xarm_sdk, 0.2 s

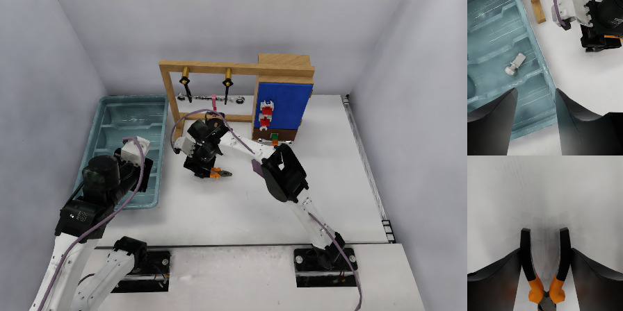R 336 110 38, 5 47 -88, 98 -20 -4, 56. L 216 263 266, 86 -19 -47, -32 -92 -21, 46. Camera -167 10 942, 53 -2 -85, -2 -100 1
right.set_servo_cartesian([335.7, 110.2, 37.7, -177.1, -28.1, 77.3])
right.set_gripper_position(512)
left.set_servo_cartesian([215.9, 262.6, 266.1, -155.5, -59.2, -40.2])
left.set_gripper_position(420)

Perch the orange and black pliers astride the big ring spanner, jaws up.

right.set_servo_cartesian([338.9, 112.1, 72.5, -178.8, -29.5, 78.1])
right.set_gripper_position(140)
left.set_servo_cartesian([241.1, 249.8, 262.6, -131.8, -56.0, -60.4])
left.set_gripper_position(389)
